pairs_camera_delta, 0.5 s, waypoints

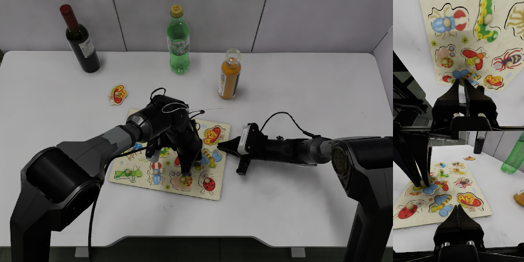R 73 44 901, -85 -3 52, 28 -86 42, 0. L -1 74 841, 26 52 82, 9 -85 51, 11. Camera 847, 1 -43 -90

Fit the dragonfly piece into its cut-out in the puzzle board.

R: position x=+3 y=+6 z=+5 rotation rx=-0.7 ry=+1.3 rz=-0.5 | L: position x=+27 y=-17 z=+15 rotation rx=-0.2 ry=+2.5 rz=+5.7 grip=-11
